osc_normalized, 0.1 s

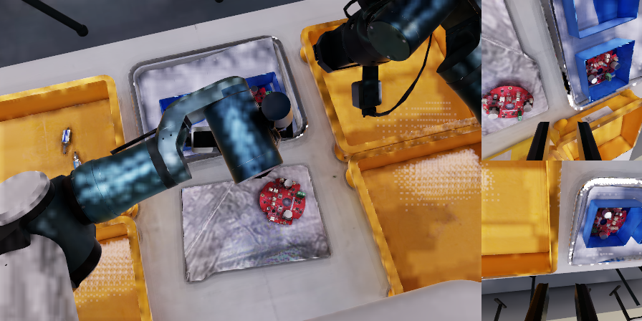R 462 -216 187, 37 14 -92, -4 99 13, 27. L 354 -44 148, 27 -22 -94, 91 -25 32, 27. Camera 63 67 875, 34 -9 -94, -26 -97 0

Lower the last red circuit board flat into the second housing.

[0.000, 0.000, 0.000, 0.000, 0.000, 0.000, -0.16, -0.093, -0.060, -0.030, 0.084, -0.054, -0.248, -0.16]
